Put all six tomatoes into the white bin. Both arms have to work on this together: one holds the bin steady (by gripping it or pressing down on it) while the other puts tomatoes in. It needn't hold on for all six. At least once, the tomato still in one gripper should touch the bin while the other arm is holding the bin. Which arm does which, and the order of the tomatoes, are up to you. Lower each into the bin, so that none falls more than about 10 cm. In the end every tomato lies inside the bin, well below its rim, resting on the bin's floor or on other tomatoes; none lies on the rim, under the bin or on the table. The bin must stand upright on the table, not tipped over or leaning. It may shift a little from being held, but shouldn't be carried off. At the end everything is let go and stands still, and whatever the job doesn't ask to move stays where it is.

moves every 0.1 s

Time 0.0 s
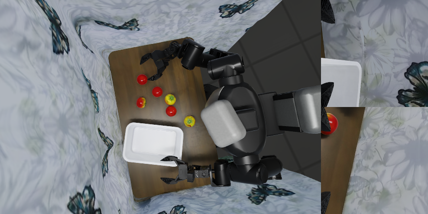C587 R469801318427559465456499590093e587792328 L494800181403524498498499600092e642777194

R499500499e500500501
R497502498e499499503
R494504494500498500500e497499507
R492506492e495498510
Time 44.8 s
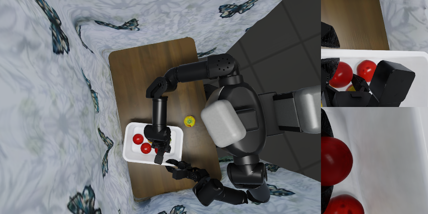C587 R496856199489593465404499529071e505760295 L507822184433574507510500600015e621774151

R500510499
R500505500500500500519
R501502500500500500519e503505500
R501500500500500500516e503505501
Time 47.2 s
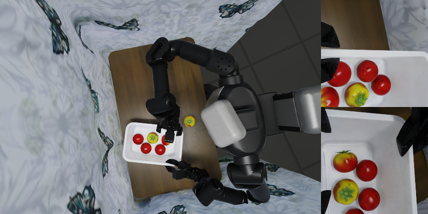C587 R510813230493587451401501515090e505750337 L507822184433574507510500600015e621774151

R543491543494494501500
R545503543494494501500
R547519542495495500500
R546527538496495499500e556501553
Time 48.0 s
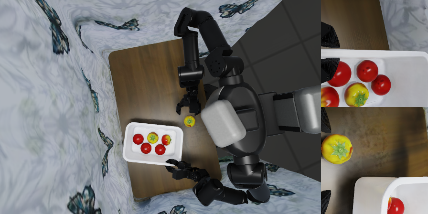C587 R539831256497579438400497501090e538748373 L507822184433574507510500600015e621774151

R527539509500499497500
R519534503502500497500
R508516495
R505506499
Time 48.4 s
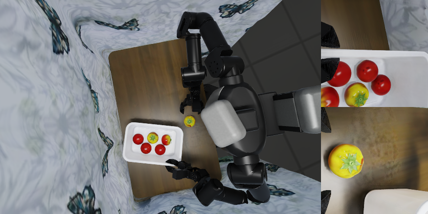C587 R545841257500579439400500500090e541752372 L507822184433574507510500600015e621774151

R502501499
R502501499
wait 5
R500508493
R499517487
R500525480
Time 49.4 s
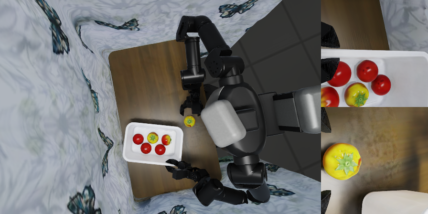C587 R545846253500579439400500500090e540757369 L507822184433574507510500600015e621774151

R500531477500499500500
R501528479
R501523484
R501516488
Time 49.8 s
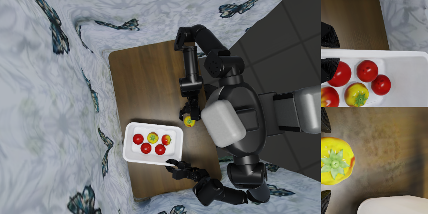C587 R545856246500579439400500500090e538766361 L507822184433574507510500600015e621774151

R501512491
R501506496
R501502499
hold
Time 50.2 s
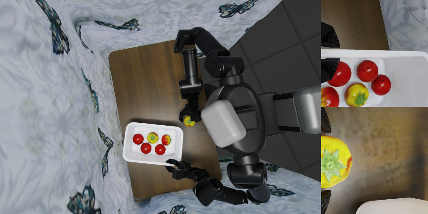C587 R545858244500579439400500500090e538769359 L507822184433574507510500600015e621774151

hold
R500500500500500500494
R500501500500500500494
R500501500500500500487
R500500500500500500487
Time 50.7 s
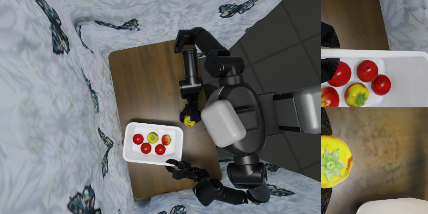C587 R545858244500579439400500500081e538769359 L507822184433574507510500600015e621774151

R500497500500500500487
R500495501500500500487
R497485504500501500487
R493477507500501500487
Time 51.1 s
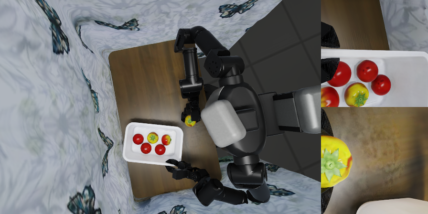C587 R546855245501579439400501500071e537767361 L507822184433574507510500600015e621774151

R487464509501502500487
R483456512502504500494
R475447511503507501494
R472444512504508500494
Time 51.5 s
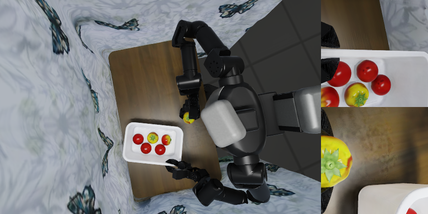C587 R541838251499583444400503507070e534760364 L507822184433574507510500600015e621774151

R466441506504509500504
R460443504505510501500
R455444494505510500500
R451446488506511500500
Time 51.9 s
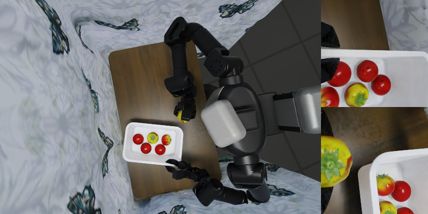C587 R529818253495588452402505521071e524756359 L507822184433574507510500600015e621774151

R446453477507512500500e449492452
R445461468507512499500e449487446
R448477461507512498500
R450490461508512498500
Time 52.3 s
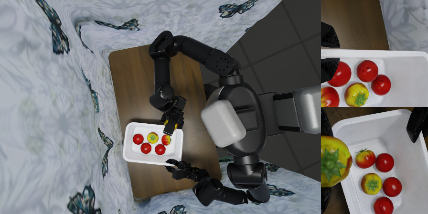C587 R509805240490592463408505538071e506751338 L507822184433574507510500600015e621774151

R453503461508511498500
R453512462508511498500
R455525470508511498500
R455533476507511498500e492495457
